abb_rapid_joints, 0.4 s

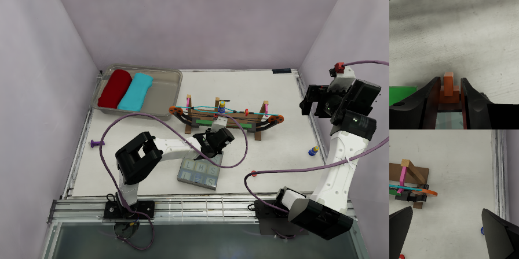R joints -27 63 79 -49 -24 -14, 291 -383 323, 86 1 -51, 1 -100 -1, 82. L joints -61 110 69 -14 -30 -35, 275 -51 44, 68 -20 -71, -27 -96 1, 24. Camera -172 23 944, 51 2 -86, 0 -100 -2
T_ROB_R: MoveAbsJ [-27.3,63.4,79.1,-49.4,-24.3,-14.2], vmax, fine, tool0;
T_ROB_R: g_MoveTo 82.1;
T_ROB_L: MoveAbsJ [-61.1,109.6,69.1,-13.9,-29.6,-35.4], vmax, fine, tool0;
T_ROB_L: g_MoveTo 23.8;

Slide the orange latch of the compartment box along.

T_ROB_L: MoveAbsJ [-64.2,114.0,75.9,-18.7,-31.5,-39.0], vmax, fine, tool0;
T_ROB_L: g_MoveTo 17.5;
